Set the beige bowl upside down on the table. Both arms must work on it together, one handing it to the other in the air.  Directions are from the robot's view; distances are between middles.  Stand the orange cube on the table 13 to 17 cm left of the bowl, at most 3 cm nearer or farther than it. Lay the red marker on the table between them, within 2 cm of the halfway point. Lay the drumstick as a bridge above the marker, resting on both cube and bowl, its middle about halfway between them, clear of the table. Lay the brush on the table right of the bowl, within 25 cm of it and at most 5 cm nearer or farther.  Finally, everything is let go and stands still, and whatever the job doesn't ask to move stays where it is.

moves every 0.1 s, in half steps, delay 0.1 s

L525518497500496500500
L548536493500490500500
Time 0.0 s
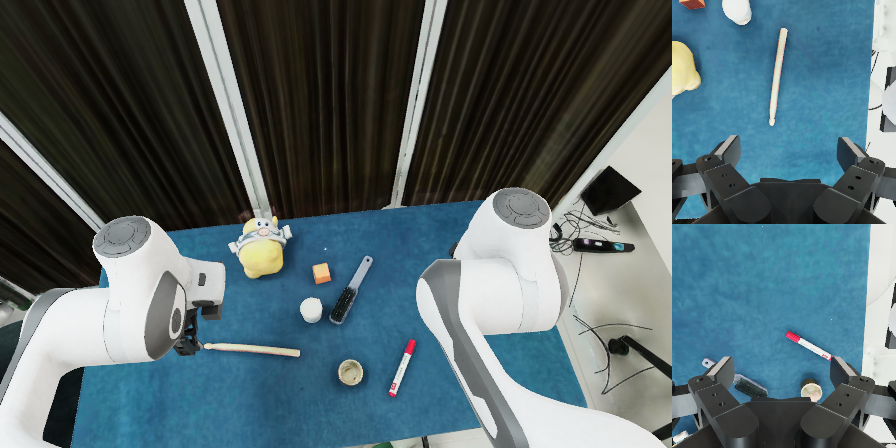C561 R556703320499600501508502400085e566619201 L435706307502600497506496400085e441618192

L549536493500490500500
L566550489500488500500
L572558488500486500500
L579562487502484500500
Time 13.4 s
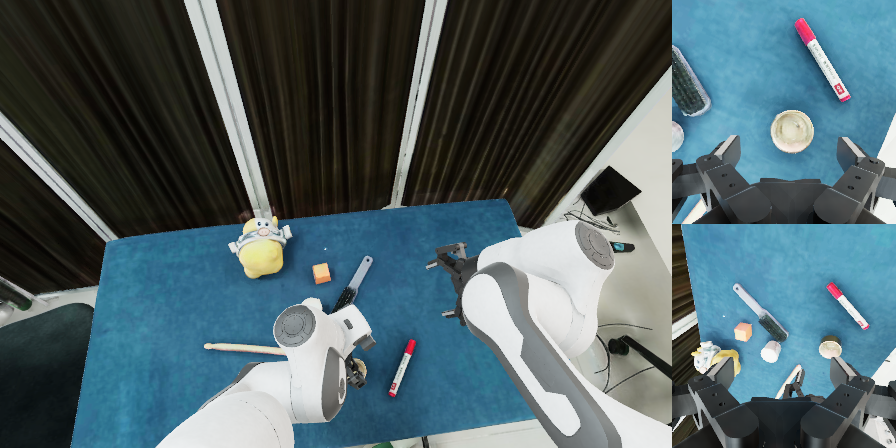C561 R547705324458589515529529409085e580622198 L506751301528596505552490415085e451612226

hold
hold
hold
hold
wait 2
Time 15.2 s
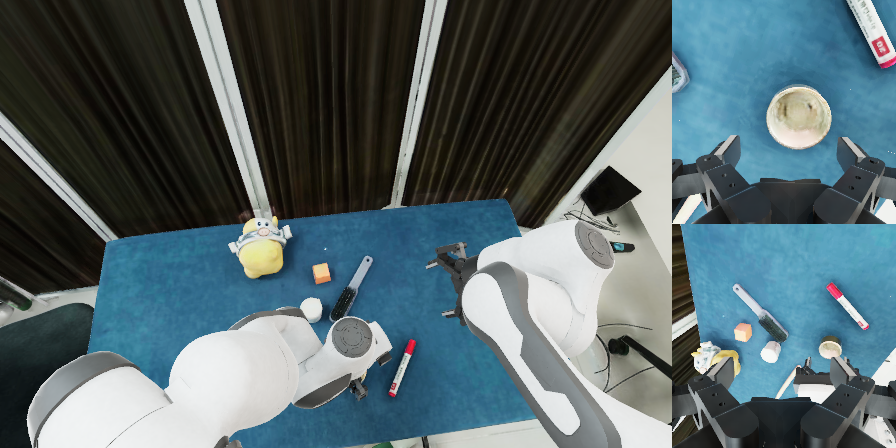C561 R547705325458590515529529409085e580622198 L503769297497600502551503414085e453616251

L540538504495498491500
L536538505497498492500
L536540505497498492500
L536538503495498491500
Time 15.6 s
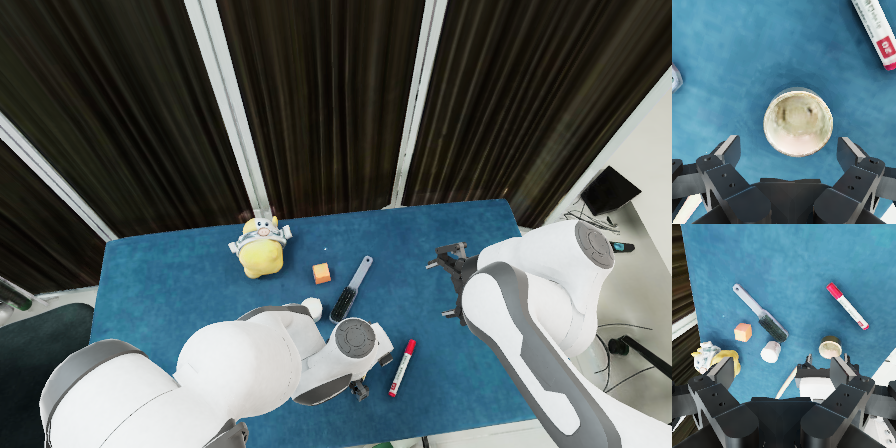C561 R547705325458590515529529409085e580622198 L503771298496600502551504414085e454617254

L538534501495500491500
L538528503495500489500
L536526503495498489500
L536524503495498489500
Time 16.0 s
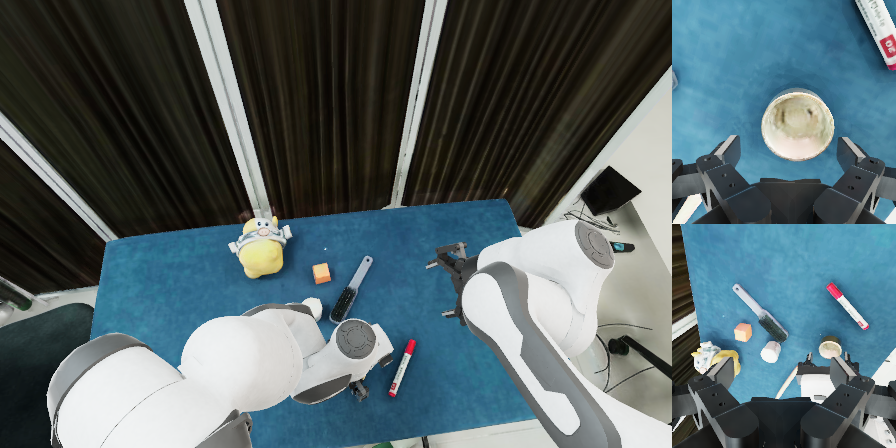C561 R547705325458590515529529409085e580622198 L504772297496600502551504414085e454618256

L534524505495498491500
L528524502495498493500
L519524497495500495500
L509522491494500497500
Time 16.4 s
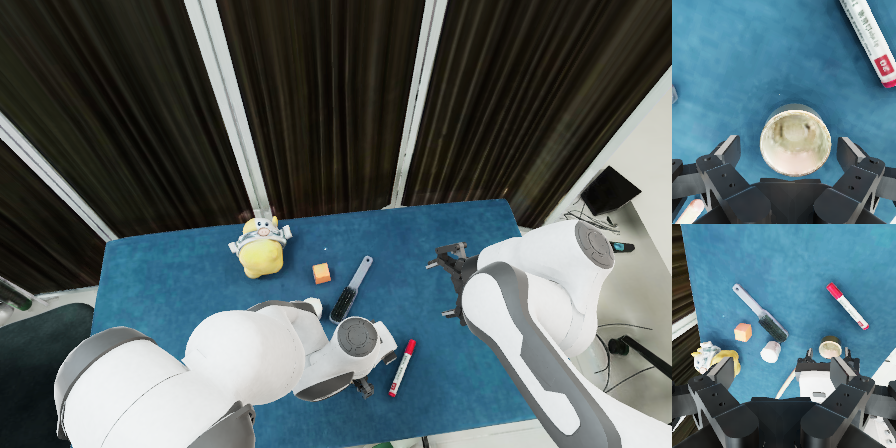C561 R547705325458590515529529409085e580622198 L508773299500600502551502414085e455619259

L501516492
L497506495
L494498499
L496492501
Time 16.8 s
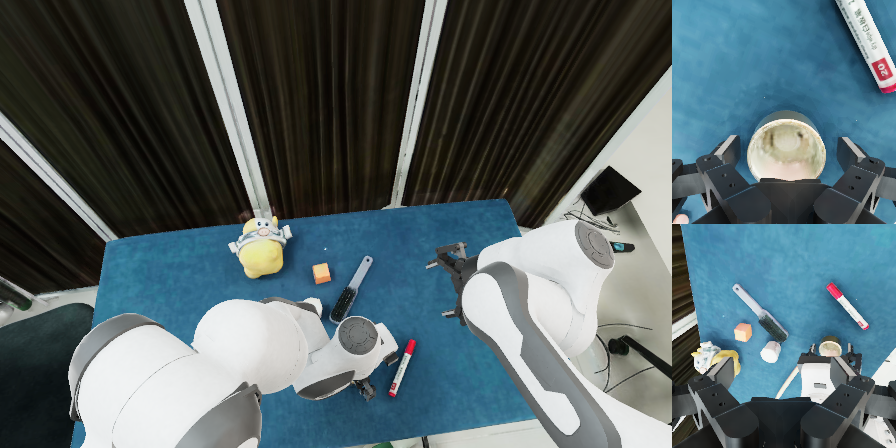C561 R547705325458590515529529409085e580622198 L508776298501600499552499414085e455621262

L496492501
L498492500
L496492499
L496492499
L496492499
L496492499
L496492499
L496494497
L497496495
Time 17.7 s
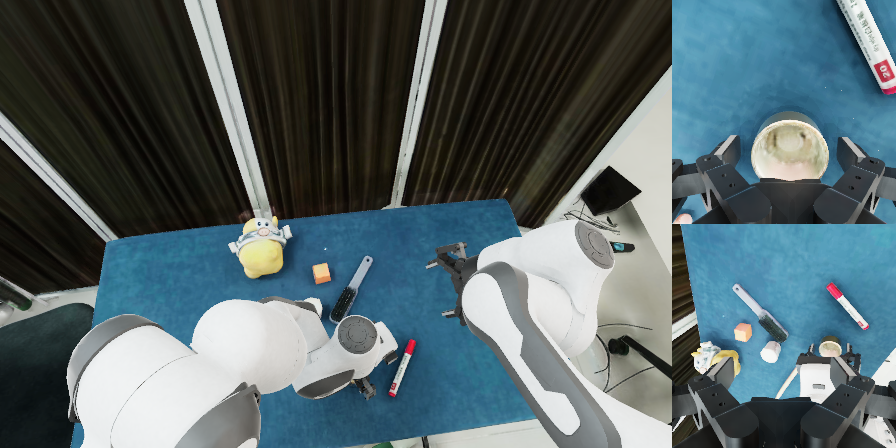C561 R547705325458590515529529409085e580622198 L508776299501600500552500414085e455621262

L495498493
L495500493
L497500495
hold
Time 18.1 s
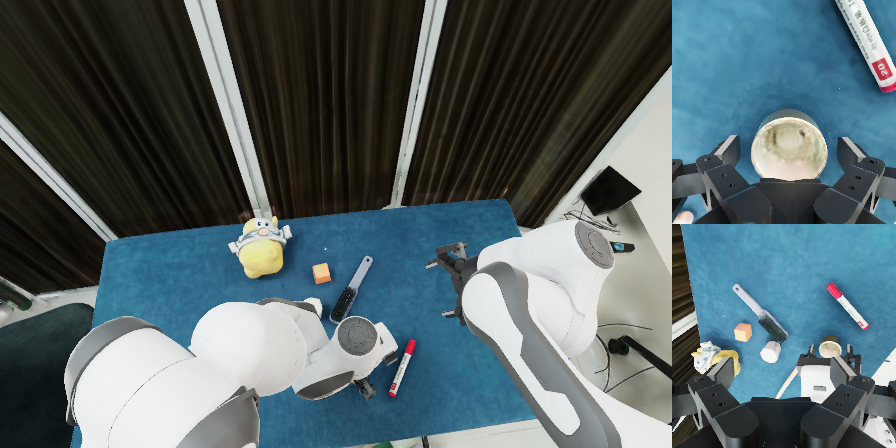C561 R547705325458590515529529409085e580622198 L508775298501600500551500414085e455620261

hold
hold
hold
L500500500500500500460
L500500500500500500460
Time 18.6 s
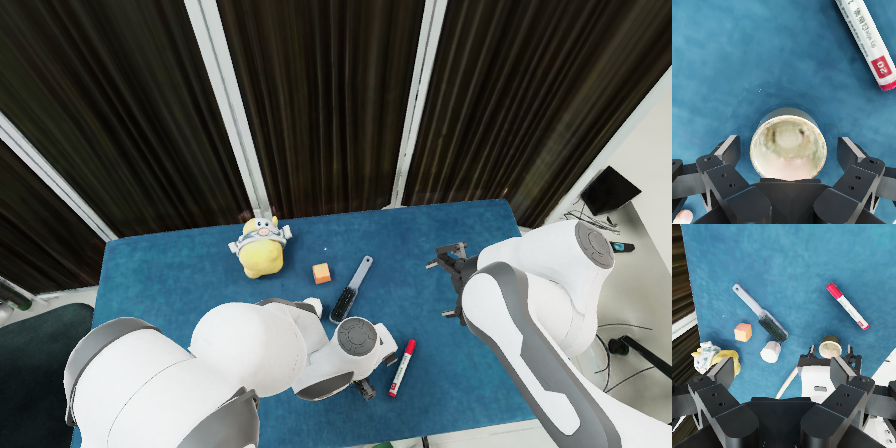C561 R547705325458590515529529409085e580622198 L508775298501600500551500414084e455620261

L500500500500500500460
L500500500500500500460
L500500500500500500460
L498502500500498500460
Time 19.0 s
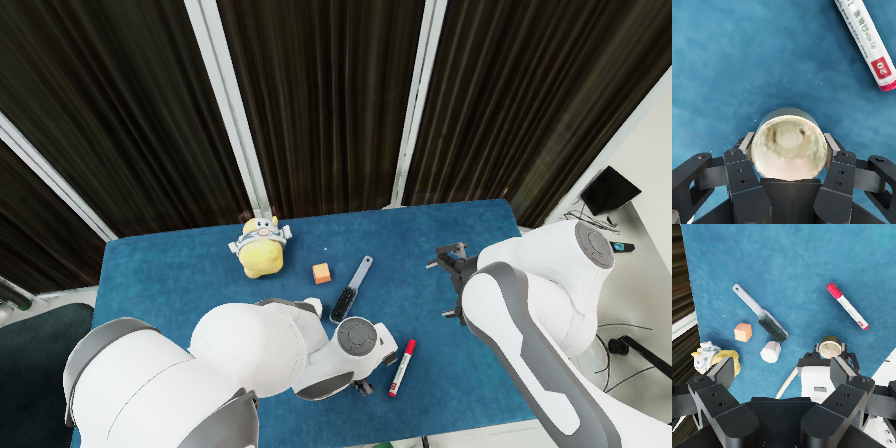C561 R547705325458590515529529409085e580622198 L508775298501600501551500414055e455620261

L498502500500498500460
L500502500500498500460
hold
hold
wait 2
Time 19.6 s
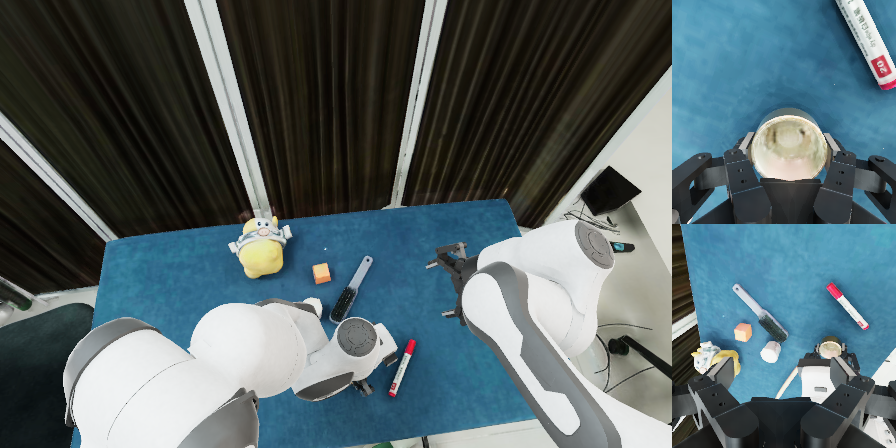C561 R547705325458590515529529409085e580622198 L508775298500600500552500414055e455620260

R492502501505494509500 L500474502
R484502502509488520500 L500446500
R477504503512484526500 L500418500500502498490
R469504502514484532500 L496396501503506496490
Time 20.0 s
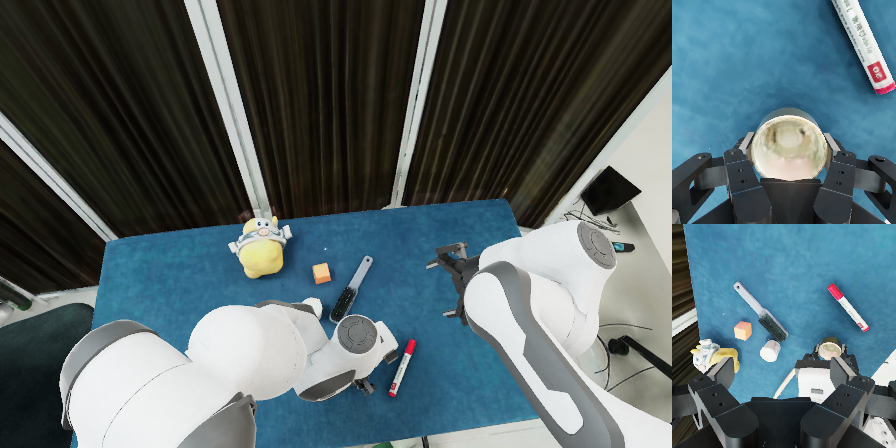C561 R547705325453587515533533412085e582622199 L510770298503600498554497416055e454618253

R465506501514488530500 L488402500505506497490
R461506503516486533500 L484410502510506483490
R457508502517486535500 L484420500512506469490
R455508502519484539500 L486424500512506457490
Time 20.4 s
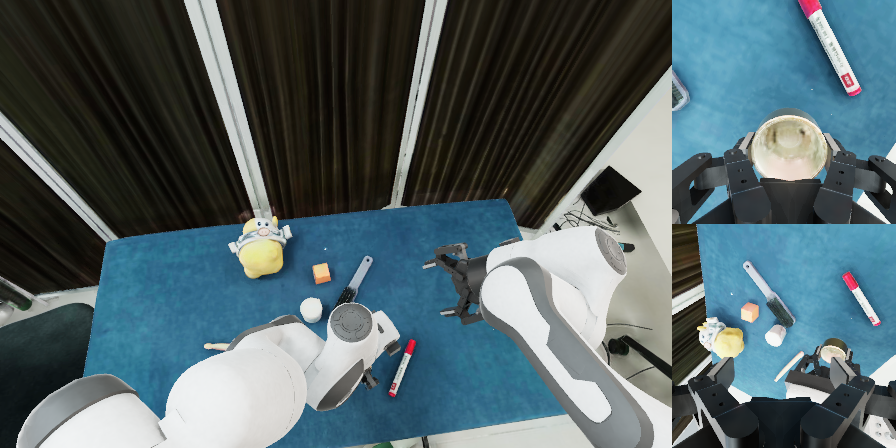C561 R544705325441579515536542417085e588623201 L510757298513599499554492416055e452613237

R455508502518484541500 L490424503515506452490e472488383
R455506502518482541500 L495420509516506448490e460492399
R457506502519482539500 L498418514516504446490
R457506502517484539500e548508535 L502418516514506445490
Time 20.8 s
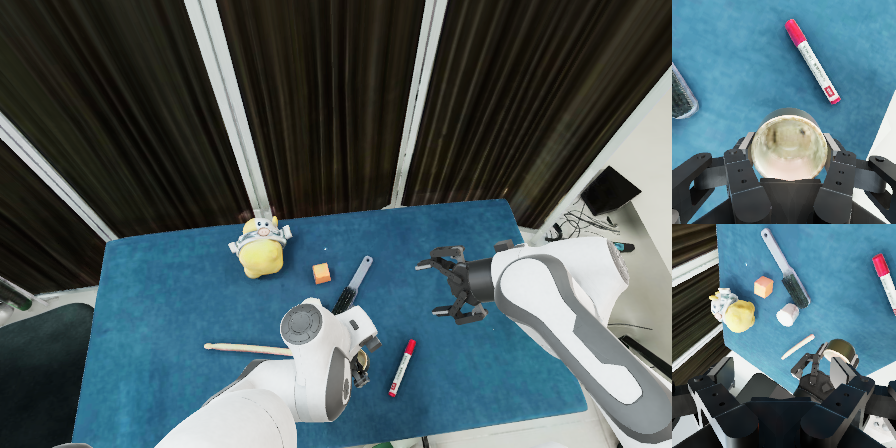C561 R541706325428568514536554424085e594624204 L508749300535594504551485415055e449612225

R457506502517484539500e545506541 L504420517514506445490
R457508502517484539500 L505424521512506445490
R458510500515482538500 L507426525512504445490
R458508500515482538500 L506430529512504445490
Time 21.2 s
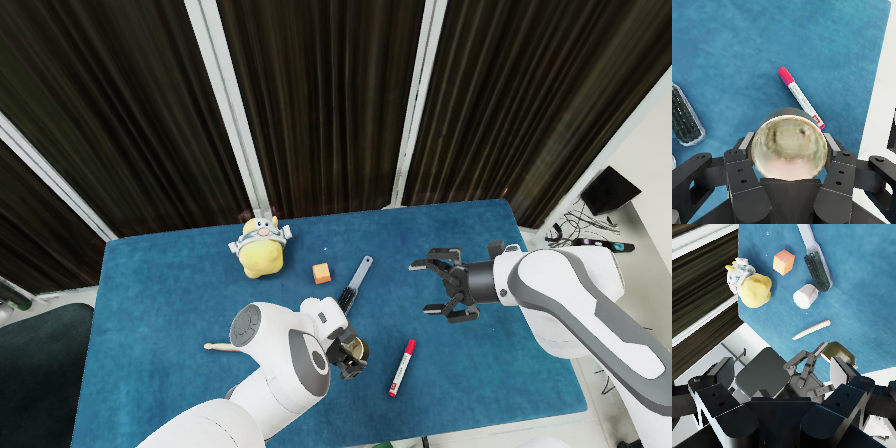C561 R536707326416553512533567434085e602625210 L509737304562578508544474414055e443611219

R459504502515482538500 L505432533512502445490
R461498505515482538500 L503434537512502445490
R463496507513480538500 L499436538514502445490
R462496509513480538500 L498436544514500445490
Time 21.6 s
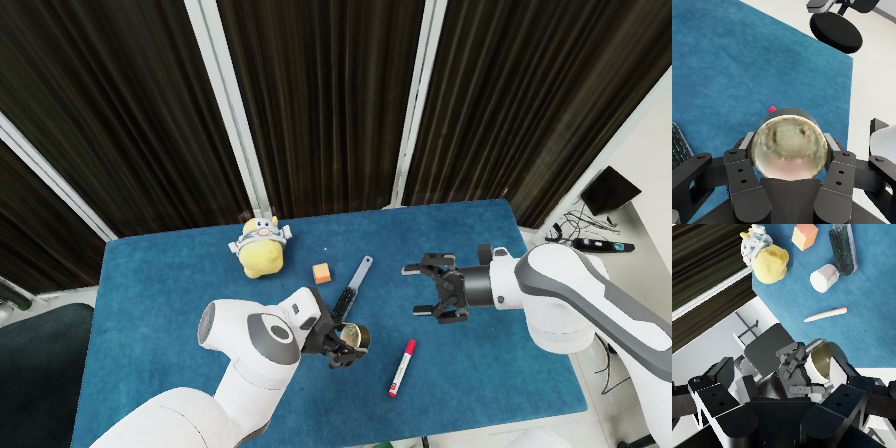C561 R532708325408539507528576442085e608627217 L509729308578561510536467413055e440611218

R462498511513480536500 L497438550514500445490
R462498511513482536500 L496444554514498445490
R462498509513482536500 L498450558512498445490
R465498507513484536500e526514589 L499462563511498449490
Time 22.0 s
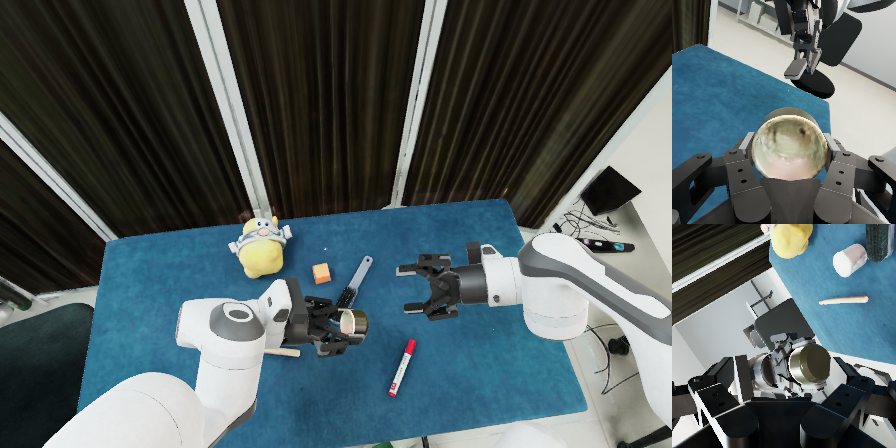C561 R528709326403524498522584451085e614629228 L509718312592536512526462411055e438611221

R469496508511486534500e523518580 L499472564510498455490
R471496506508488529500 L499482563509498463490
R477494507505492521500 L501496553508498475490
R477490505503494519500 L501498549507496479490
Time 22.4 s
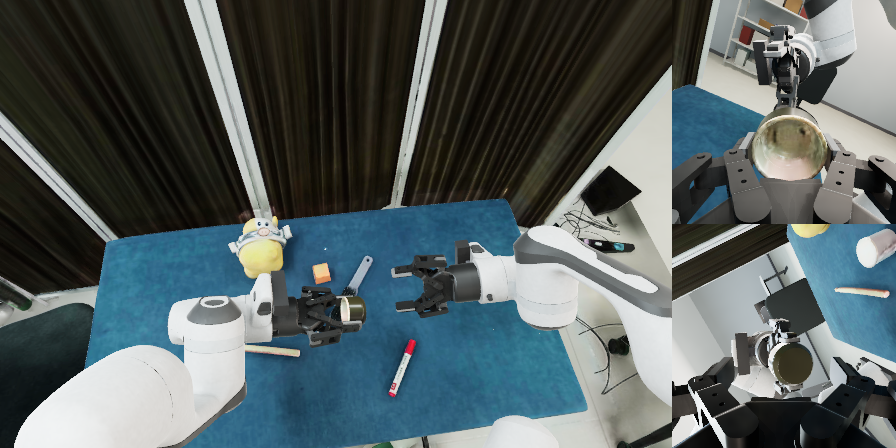C561 R525710326401513491515589458085e618632238 L508712316598517512518460410055e438611229

R479488503501496518500 L502498545507496481490
R480488501501496518500 L500494542507496481490
R480490501501496520500 L498494542507496481490
R478490501501496520500 L496496542509496481490
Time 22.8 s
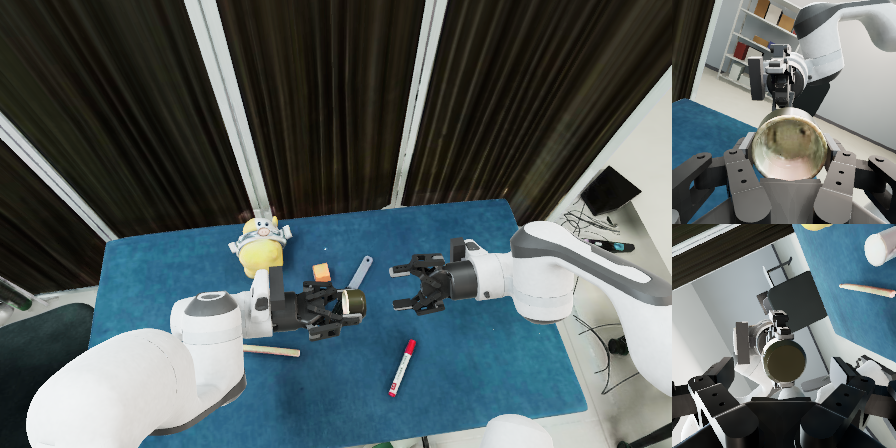C561 R525710327401510488513591460085e619633242 L509709319599509512515459410055e439611235

R476488501503496521500 L496496542509496481490
R478486501501498520500 L496502540508496485490
R480484499499498518500 L497506536506496489490
R482482499497500518500 L497510532505496493490
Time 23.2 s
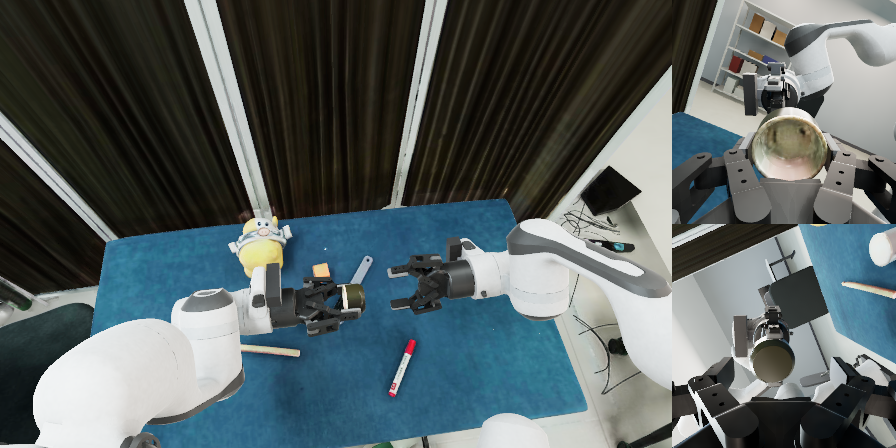C561 R524711327401508486512592462085e619634245 L509707320599502512512459409055e439612238

R484480500497502518500 L498510528505496495490
R484482498498502516500 L498510528507496497490
R484482500498502516500 L496510526507494497490
R488486500498502512500 L497512524505496497490
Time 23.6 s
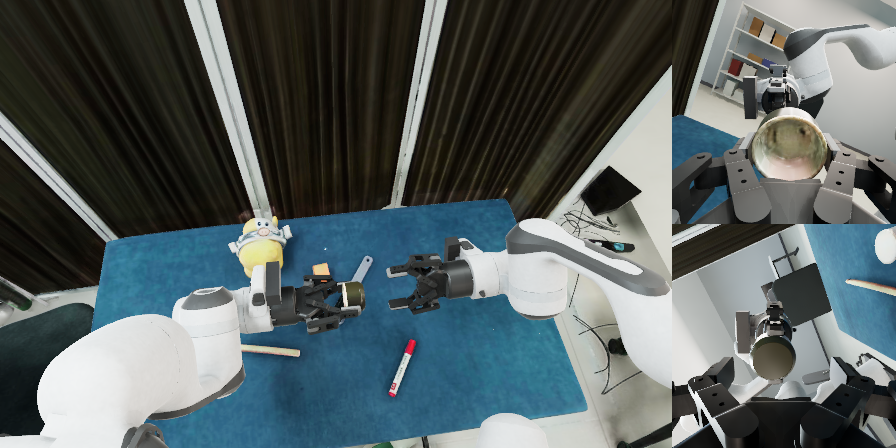C561 R523710327401504486509592462085e621635246 L508707322599501513512460409055e439612241

R490490499499502508500 L498512516
R494496499 L499508508
L501504504
R498506498
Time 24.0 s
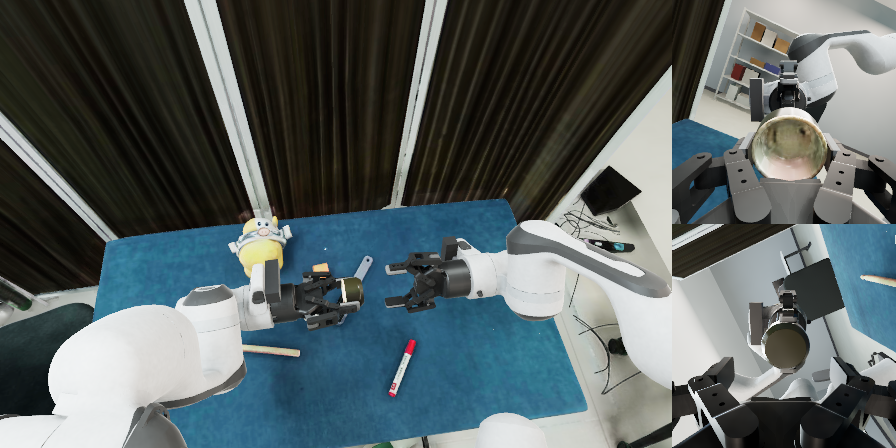C561 R521707327401499486504592461085e623638246 L508710324599499514513461409055e440613244

R499508496 L501494496
R501508496 L501492496
R500508498 L501494494
R502508498 L501494494
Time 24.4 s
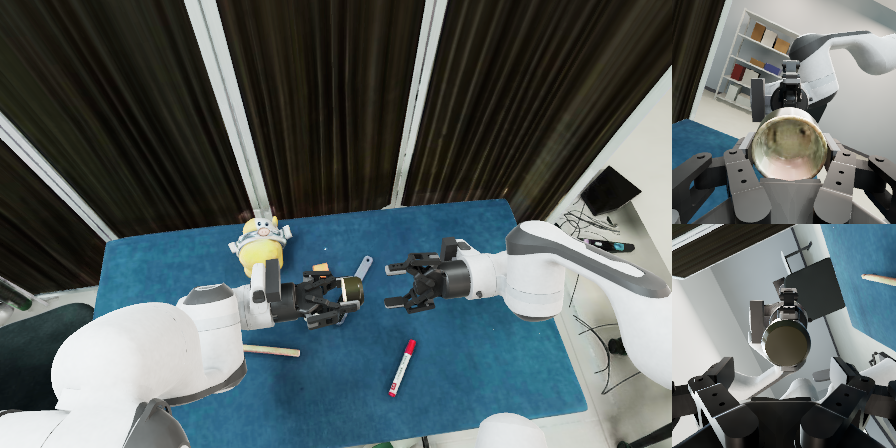C561 R521708327401499486504592461085e623638246 L508710325599499514513461409055e440613245

R502506500 L501494494
R502504498 L501494494
L501494494
L501494494
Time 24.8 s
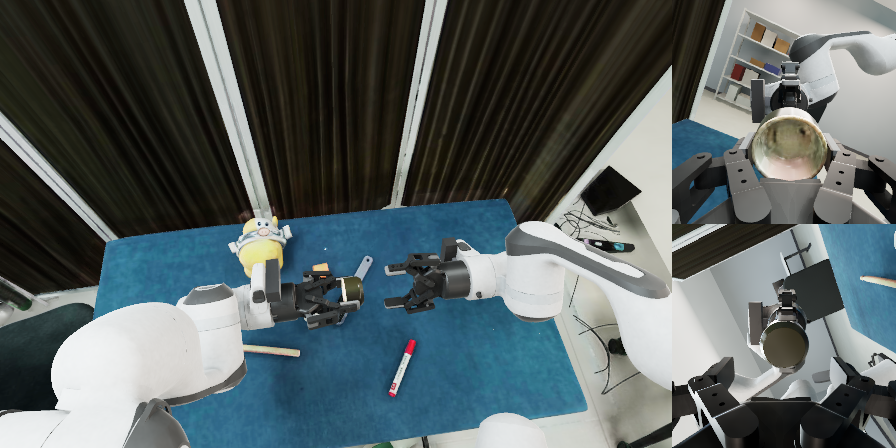C561 R521708327401499487504592461085e623638246 L508710325599499514513461409055e440613245

R475504494 L501494494
R452504493 L501496494
R449506491 L501498494
R445506490 L501500494
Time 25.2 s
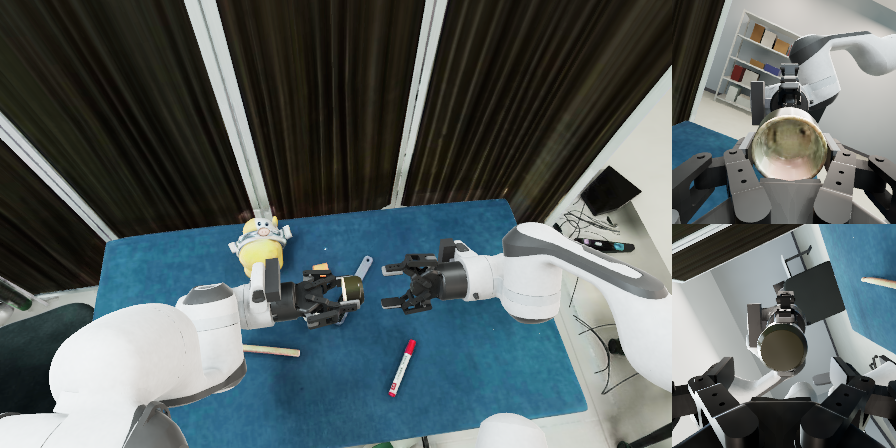C561 R518708326401500488504592461085e623638246 L508709325599499514513462408055e440613244

R450506493 L501502496
R454504497
R460502498
R470500500
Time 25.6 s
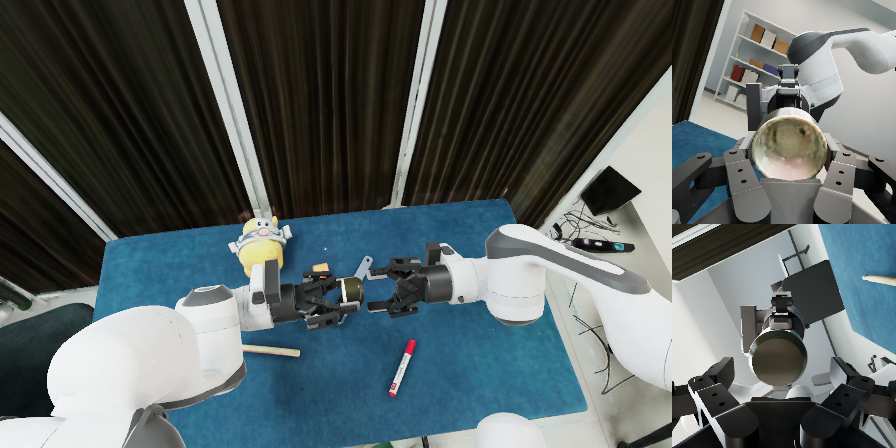C561 R511709325401501487505592461085e622637249 L508709324599499514513462409055e440613244

R474500500
R478498501
R476498501
R474498500e508514517
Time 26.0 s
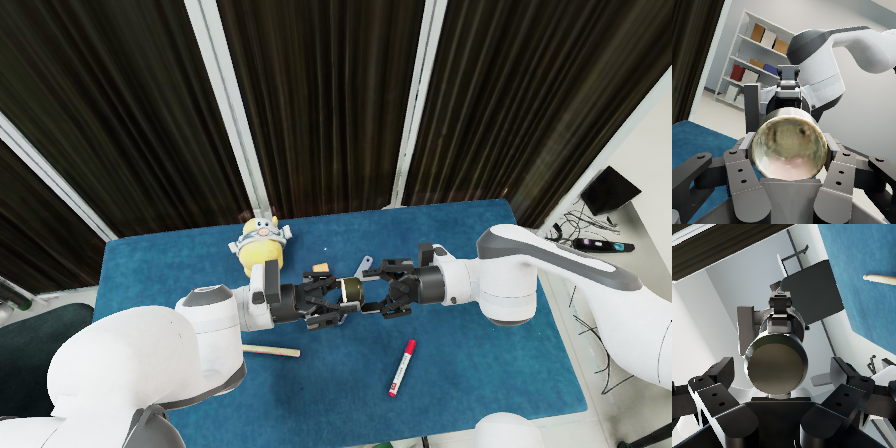C561 R508709324401501487506592461085e622637250 L508709324599499514513461409055e440613244

R473498502e508514517
R479496503
R485492504
R489490505
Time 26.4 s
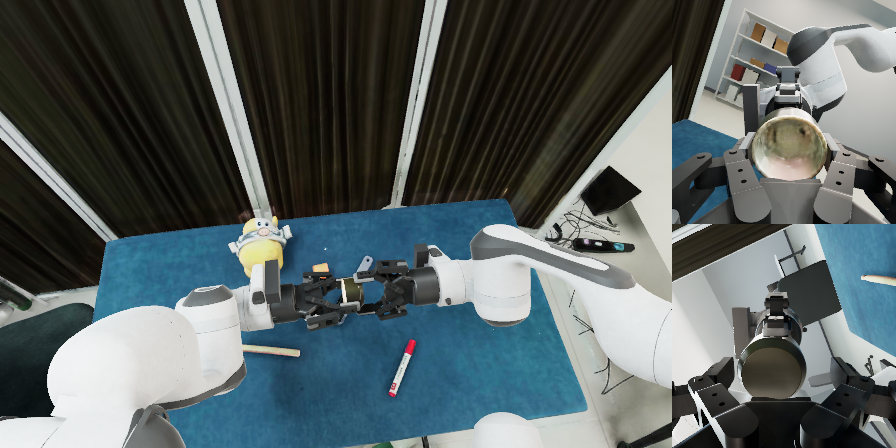C561 R506710324401502487507592461085e621637252 L508709324599499514513461409055e440613243

R491490505
R491490505
R491490505
R493490505
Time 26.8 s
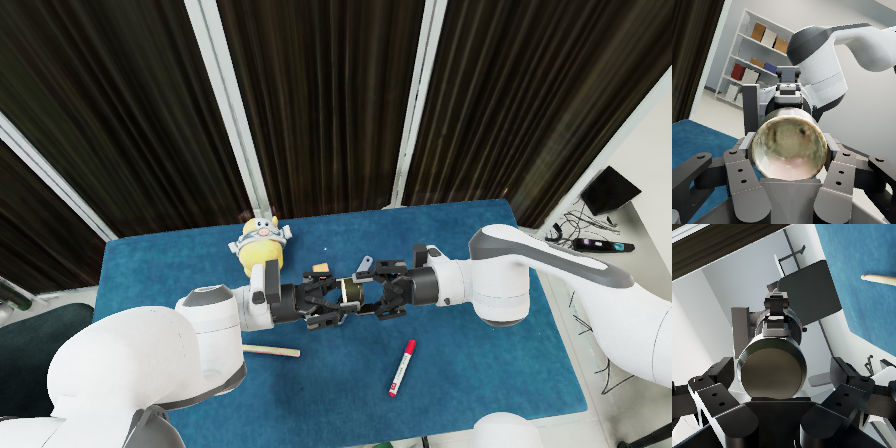C561 R505710324401502486507592461085e621637252 L508709324599499514513461409055e440613243

R497490506
R499490508
R503492508
R503496507
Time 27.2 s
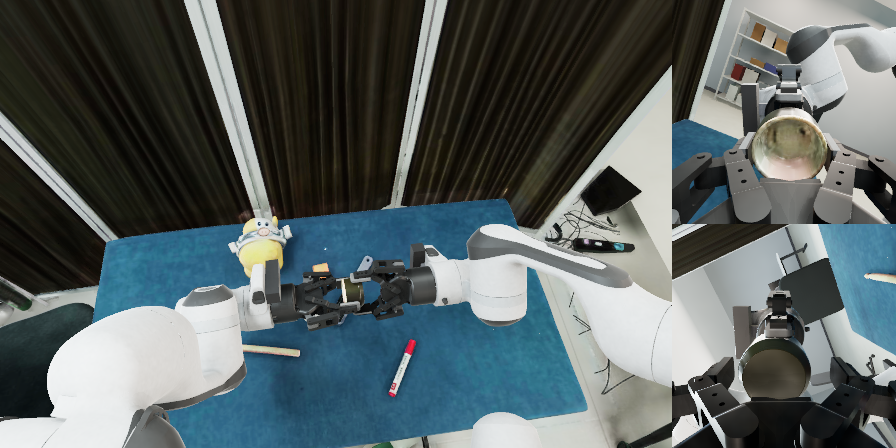C561 R505709324401501487506592462085e622638252 L508709324599499514513461409055e440613243

R503498505
R504502503
R504504501
R502504500
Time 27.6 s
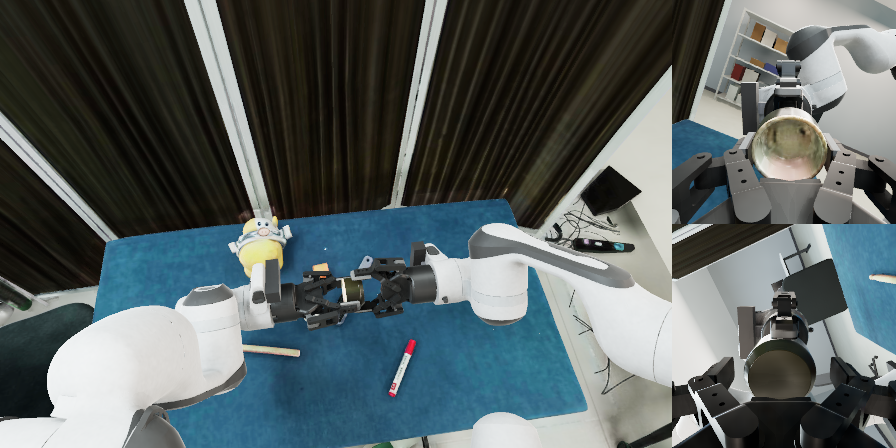C561 R505708325401500487505592462085e623639252 L508709324599499514513461409055e440613243

R502504498
hold
hold
hold
R500502498500498500460
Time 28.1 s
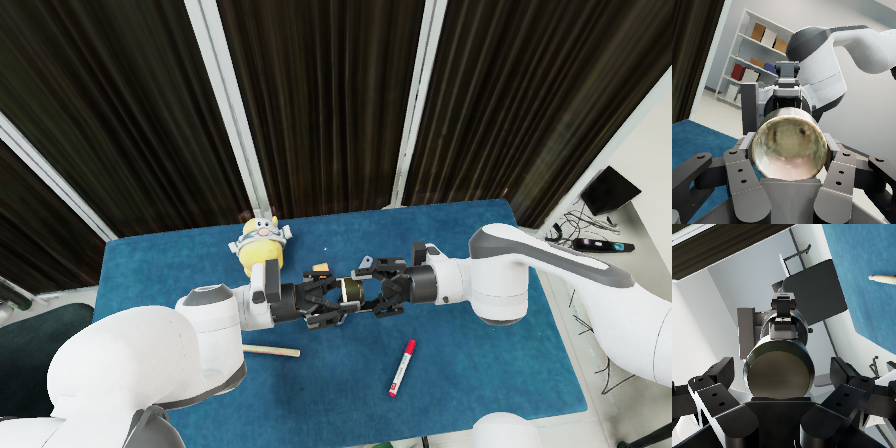C561 R505709325401500487505592461085e623639253 L508709324599499514513461409055e440613243

R500502498500498500460
R500502498500498500460
R500500498500498500460
R501502494500498498460
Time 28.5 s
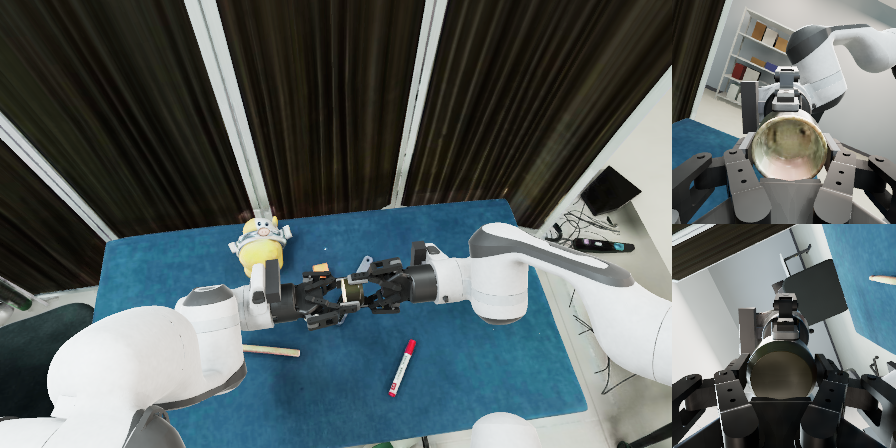C561 R505709325401500487505592461057e623639253 L508709324599500514513461409055e440613243

R501502494500498498460
R501502494500498498460
R501502494
R501502494
R501502494
R501502494
R501502494
R501502494
R501502494
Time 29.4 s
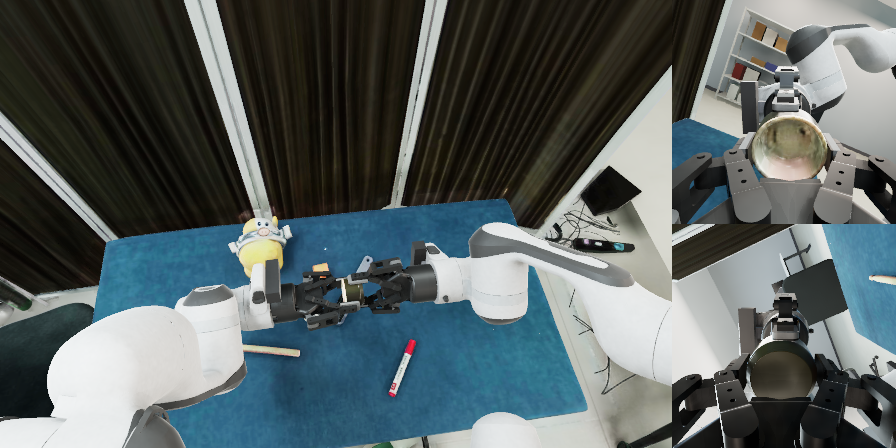C561 R505709325401500487505592461057e623639253 L508709324599500514513461409055e440613243

R499502494
R499502496
R499502496
R499502496
R499502496
R499502496
R499504496
R499504496
R499504496
R499504496
R499504496 L498500500500500500530
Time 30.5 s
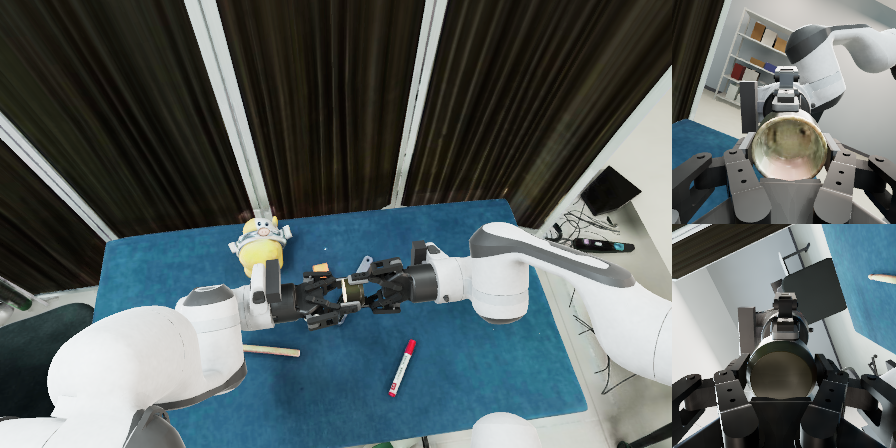C561 R505708325401500487505592462057e623639253 L508709324599499514513461409055e440613243

R499504496 L498500500500500500530
R499504496 L498500500500500500530
L498502502500500500524
R505496511 L496510499498498502512
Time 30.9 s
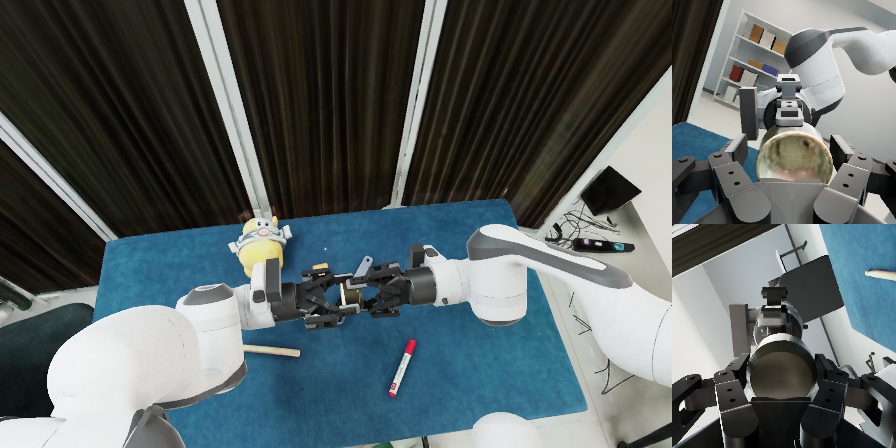C561 R504710322401502485508592461057e622638253 L509707324599498514512462408084e440613243

R505490519501504504490 L496512497
R505488521501506504490 L496512497
R505488521501504504490 L496512497
R505488519501504504490 L496512497
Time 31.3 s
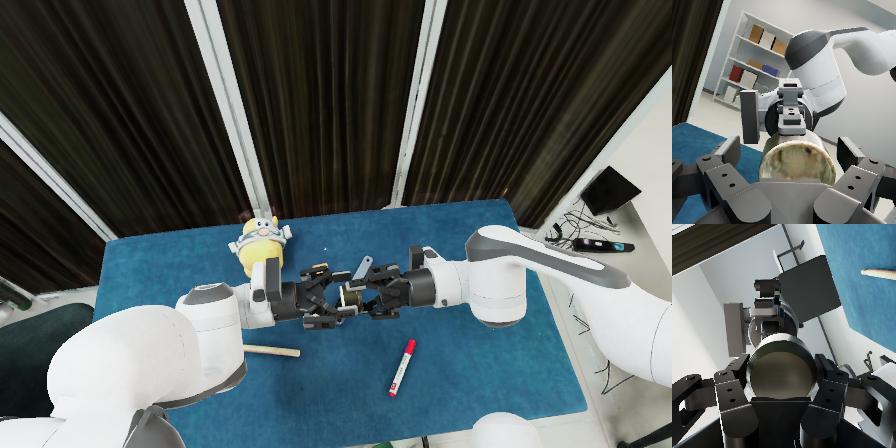C561 R505710323401502485508592461057e622638253 L509707324599498514512461409085e440613243

R502490512501504504490 L496510497
R499492506 L496508499
R498494502 L498504502
R498494500 L474502500
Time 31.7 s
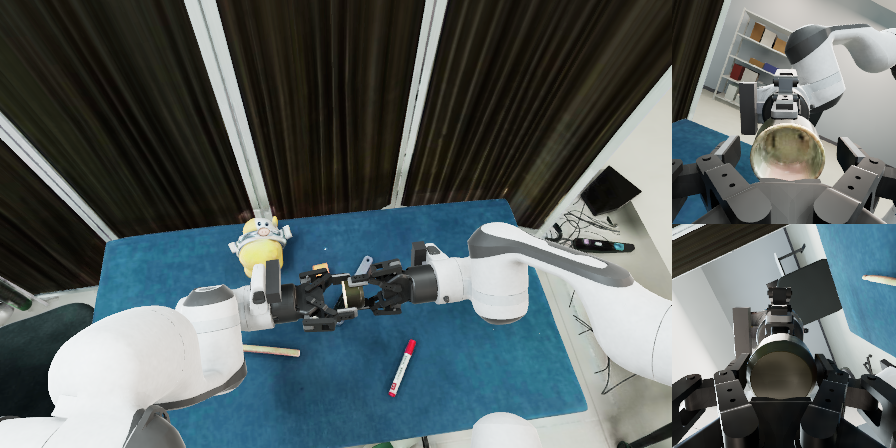C561 R505710324401502486508592462057e622638253 L508709324599499514513460409085e439613243

R498494500 L450500495
R498494500 L429500490503502508500
R498494500 L416498482504508515500
R507512497502500488490 L414492478507512521500
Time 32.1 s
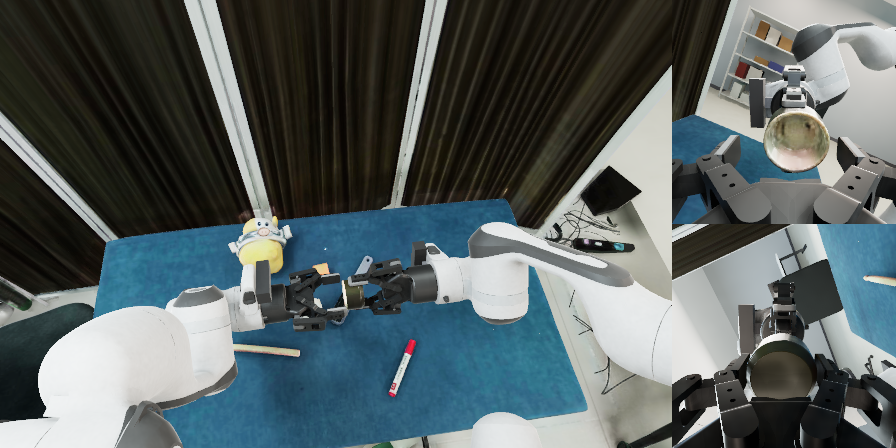C561 R505709325401502487507592462057e622638252 L500712324599503515515461409085e438613243

R517530496504500470490 L417486476508514527500
R527548496506500454490 L422484479509514536500
R534570491506498440490 L426488483509516540500
R537588483504496430490 L430492484510516544500
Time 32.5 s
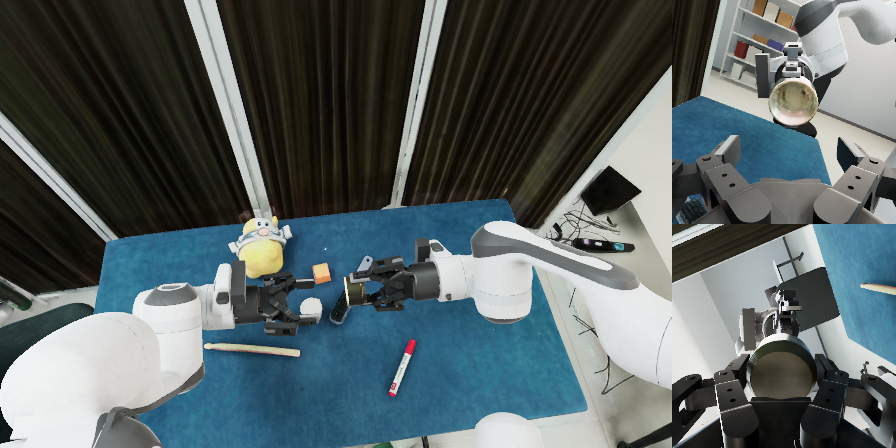C561 R507709327401510489513593465057e619635249 L487714321598517509515465408085e435612238

R539600479503494424490 L429498486510516544500
R541604480503494422490 L429508486510514546500
R543606482503494422490 L429514486510514544500
R547604484503496424490 L431518486510514544500
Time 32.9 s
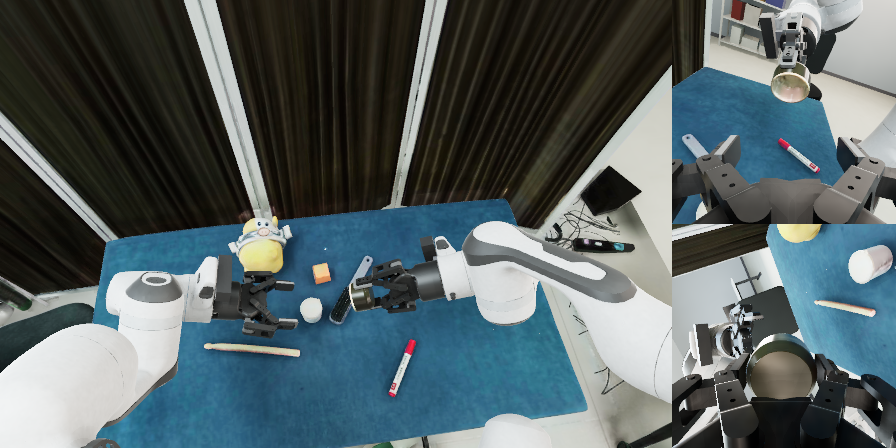C561 R511717326408538490539587469057e610626243 L476717320593538504515472405085e435611231

R548602487502496426490 L431522486510516544500
R548600487502498428490 L433524486510516546500
R548598489502498428490 L433524488510516546500
R548596491504498428490 L435524489510516546500
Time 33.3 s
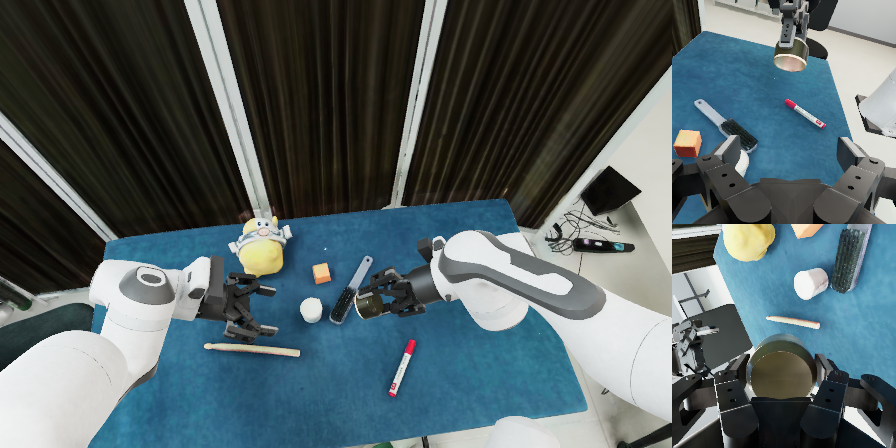C561 R517728325425566492565570472057e598619239 L465724318581558499514479403085e435611228

R548596491504498428490 L435522491510516546500
R546596492504498428490 L435522491512516546500
R545596494504498428490 L433524490512514546500
R543596496504498430490 L433524488512514546500
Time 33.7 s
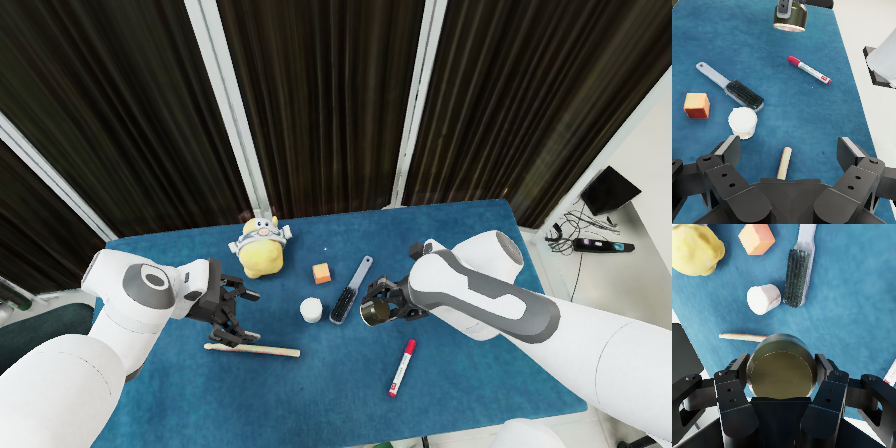C561 R520736324444583494581553474057e589615239 L456729317569572496511484402085e435611227

R541596498506498430490 L433526486509514548500
R538596499506500430490 L434526483509514548500
R536594499506500430490 L434526483511514548500
R532592501508498432490 L434526481512514546500
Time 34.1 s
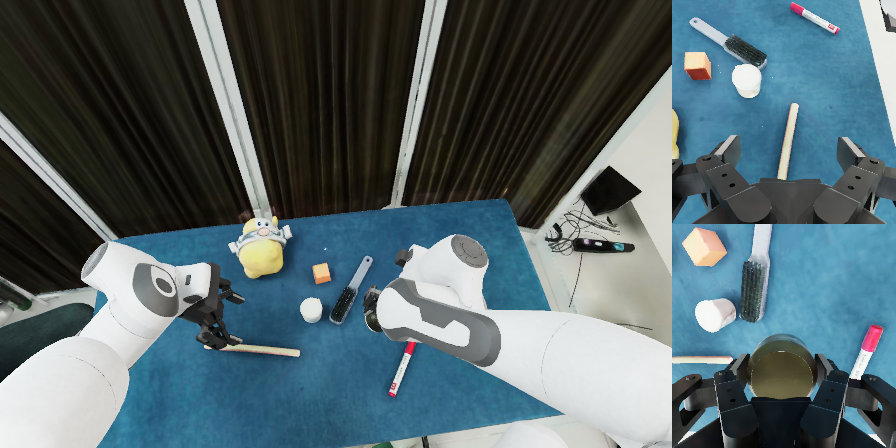C561 R523746323471596497593527475057e577612242 L445735316551586494507489401085e436611226

R530592502508498432490 L432526480512514546500
R524602503505498450490 L434526481512514546500
R517608506503498466490 L438522483510514544500
R517596510503498478490 L453512487509512534500
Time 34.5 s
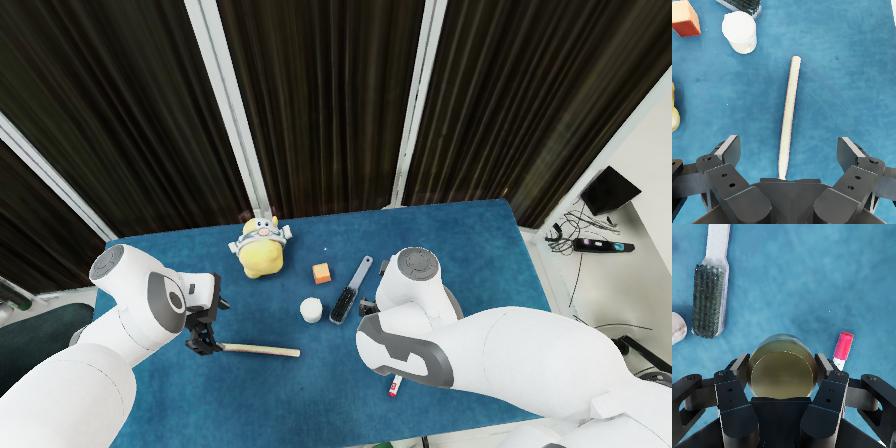C561 R526756322494600500597506475057e564612248 L435742314531595495502494400085e438611225

R514590512502498484490 L455510488510512532500
R505578509499498490490 L455510490510510532500
R499570508499496492490 L457510490510510532500
R497554510499496492490 L469504492509508523500
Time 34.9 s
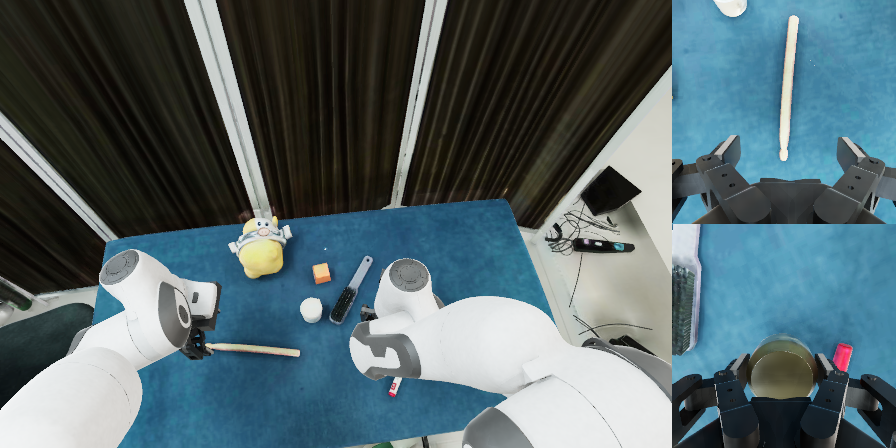C561 R528766322497600500597503474057e554614256 L428746313517599496498496400085e439611225

R497546510501496492490 L475500492507506521500
R497540510501496494490 L477498495507506519500
R497536508501496494490 L476498497507506519500
R499534506499496494490 L476498497505506519500
